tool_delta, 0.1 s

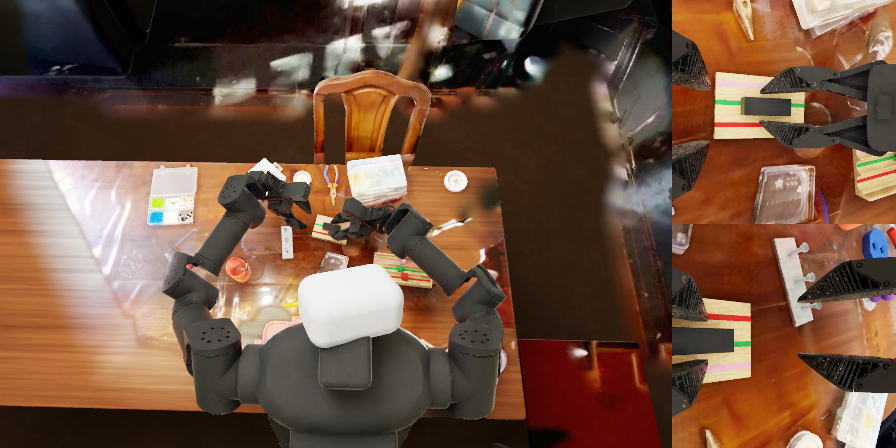R -24 1312 476, -69 71 17, 24 0 97, 32. L -105 1258 485, 48 87 -12, -24 0 -97, 44. Camera 1345, -1 94 35, 100 1 0

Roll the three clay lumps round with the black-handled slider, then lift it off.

R500500500500500500468 L500500500500500500501
